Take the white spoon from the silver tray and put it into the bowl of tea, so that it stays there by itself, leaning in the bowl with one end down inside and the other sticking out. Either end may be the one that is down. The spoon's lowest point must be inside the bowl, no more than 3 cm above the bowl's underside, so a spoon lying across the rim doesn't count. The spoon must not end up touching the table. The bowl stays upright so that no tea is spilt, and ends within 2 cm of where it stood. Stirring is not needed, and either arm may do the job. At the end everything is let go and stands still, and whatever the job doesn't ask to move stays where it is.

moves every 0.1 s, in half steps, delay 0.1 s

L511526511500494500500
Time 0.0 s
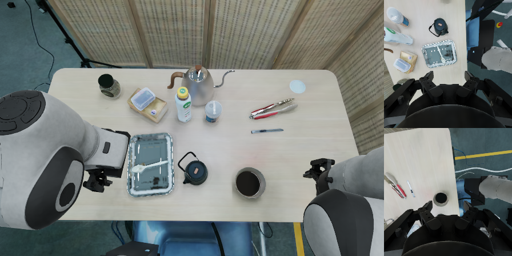C568 R574644262499600498483498401085e555559146 L447643281501600501488501401085e432559165

L524554521500488500500
L540588533499482502500
L545598540499478502500
L547598541500476500500
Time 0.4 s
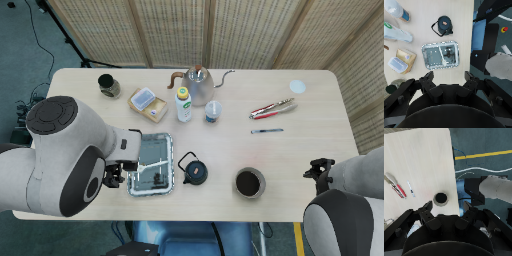C568 R574644262499600498483498401085e555559146 L453658286500600500500500400085e435555175

L544600542500476500500
L542602537500478500500
L542604537500478500500
L534596534500478500500
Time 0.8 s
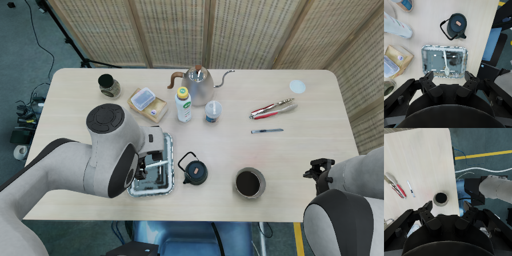C568 R574644262499600498483498401085e555559146 L462680294500600500518500402085e439552198

L528588529500482500500
L517568521502490501500
L510554513
L502526504
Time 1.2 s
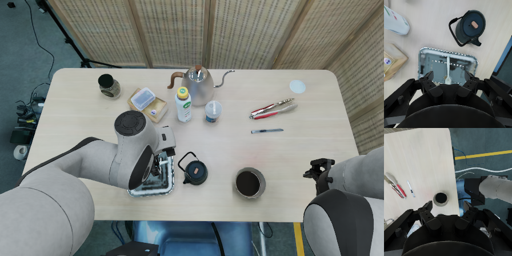C568 R574644262499600498483498401085e555559146 L466695298500600500526500403085e442553215

L500508503
hold
hold
hold
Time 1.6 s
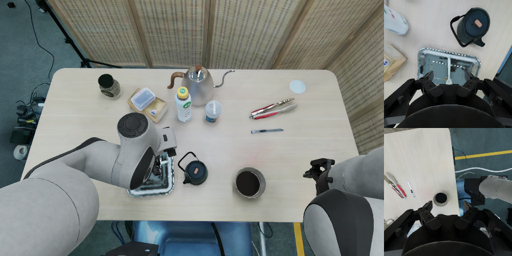C568 R574644262499600498483498401085e555559146 L466696298500600501526501403085e443553218

hold
L500520500497500500460
L500542500499500502460
L502562504500500500460
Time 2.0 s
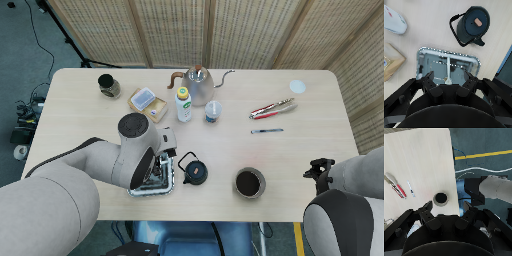C568 R574644262499600498483498401085e555559146 L466700298500600499526499403071e443555221

L504566505501500498469
L501554506501500498479
L501546506502500501489
L500532503
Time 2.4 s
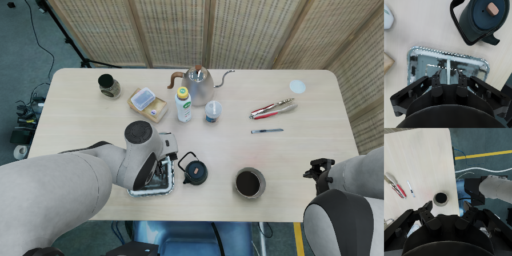C568 R574644262499600498483498401085e555559146 L466711298500600500526500403040e444558232

L502526501
L500510503
L500504503
hold
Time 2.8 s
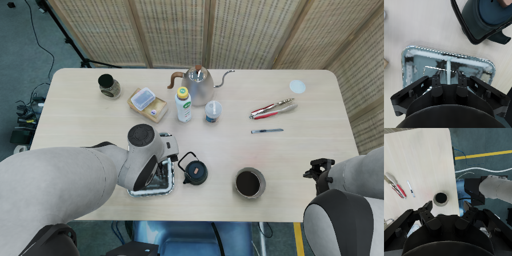C568 R574644262499600498483498401085e555559146 L466714298500600500526500403040e444560236

hold
hold
hold
L500504500500500500460
L500506500500500500460
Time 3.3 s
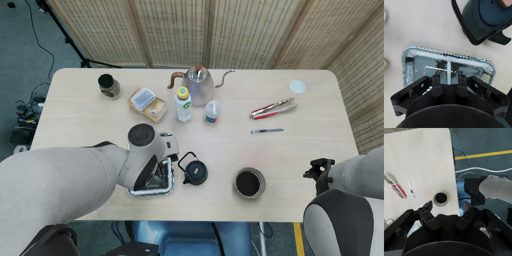C568 R574644262499600498483498401085e555559146 L466714298500600500526500403036e445560236

L500506500500500500464
L500504503500500500474
L500500503500500500484
L500500500500500500489
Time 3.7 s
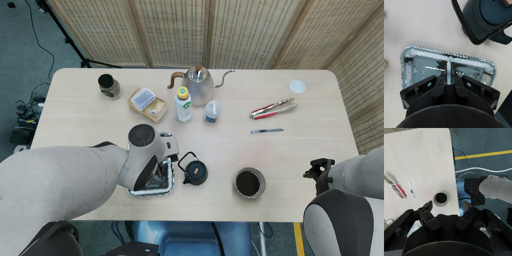C568 R574644262499600498483498401085e555559146 L466715299500600500526500403011e445560236

L500484500500500500489
L500470500500500500489
L501444498
L498432496
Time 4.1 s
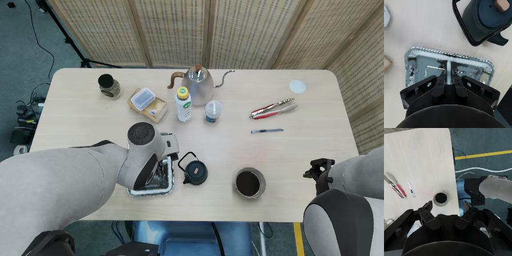C568 R574644262499600498483498401085e555559146 L467710299499600500526500403011e444558231

L498432496
L498440496
L501470496
L500492497
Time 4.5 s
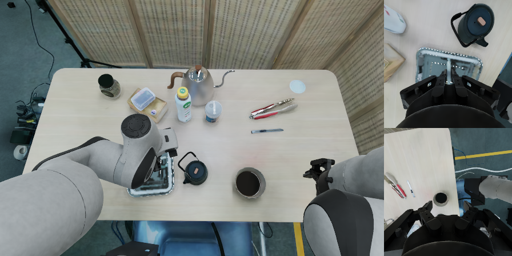C568 R574644262499600498483498401085e555559146 L467698299499600500526500403011e443554221

L500506497
L502502501
hold
hold
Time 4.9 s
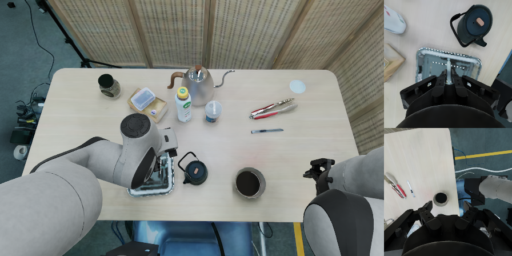C568 R574644262499600498483498401085e555559146 L467698298500600500526500403011e443554220

hold
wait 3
L505468496498502499490
L515436494500504497490
L537404485496520489490
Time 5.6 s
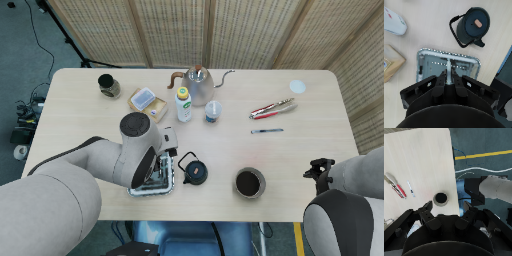C568 R574644262499600498483498401085e555559146 L468692298501600500524500403011e442553215

L554402476491536483490
L580414466486544476490
L591422464487546477490
L610442456487546477490
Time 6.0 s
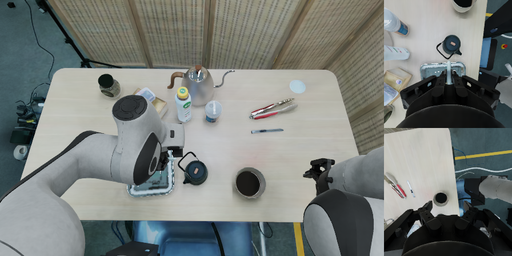C568 R574644262499600498483498401085e555559146 L483673292513599490492491401011e441551202

L614454454487544477490
L617474454487544477490
L618484455487546477490
L623496456486546479490
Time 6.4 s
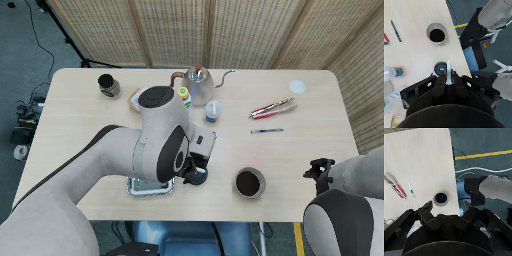C568 R574644262499600498483498401085e555559146 L508666281523594475457487411011e443551203

L623498456486544479490
L622500458487544477490
L621500455487544477490
L620510456489544479490
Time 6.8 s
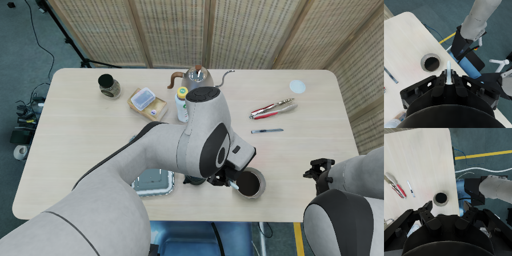C568 R574644262499600498483498401085e555559146 L534665270527586457427489432011e451554215

L619522458489546479490
L605556463486546479490
L593580468486544479490
L561600484493526487490
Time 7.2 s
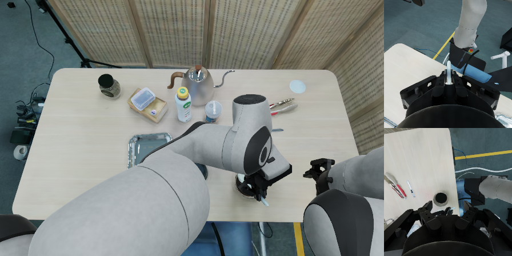C568 R574644262499600498483498401085e555559146 L556675260523577441407498462011e462562230

L538600494498508496490
L511584499
L504572501
L501554506
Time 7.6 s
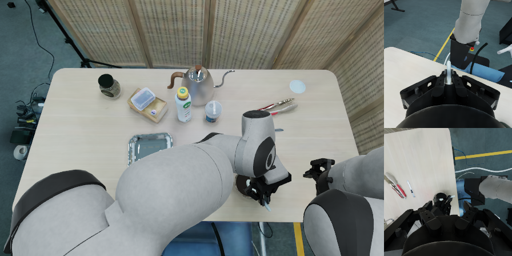C568 R574644262499600498483498401085e555559146 L561693259522576439406500466011e470571240

L502538504
L500518503
L500508503
L498504503
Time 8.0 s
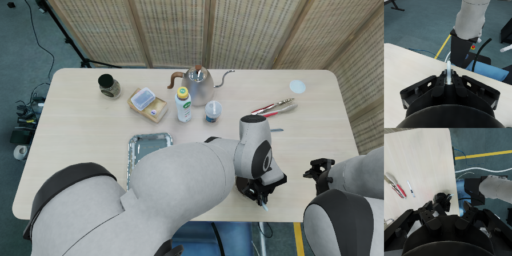C568 R574644262499600498483498401085e555559146 L561697259522576439406500466011e472574243

L499504502
L499504502
L499504502
L499504502
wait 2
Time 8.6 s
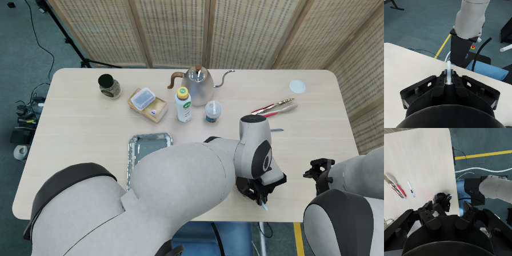C568 R574644262499600498483498401085e555559146 L561698259522576439406500466011e472574243

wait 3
L500500500500500500540
L502500501500500500540
L498490509500500500540
L495480516500500500540
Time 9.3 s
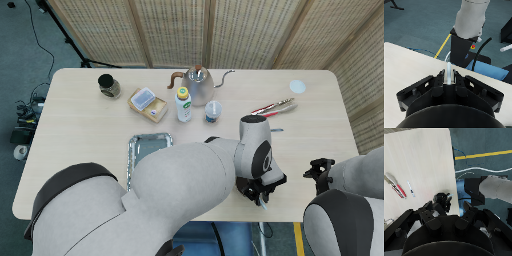C568 R574644262499600498483498401085e555559146 L561698260522577440406500466032e472573243

L488460529500502500540
L482448537500502500540
L478430551499500502534
L476422557499500502525
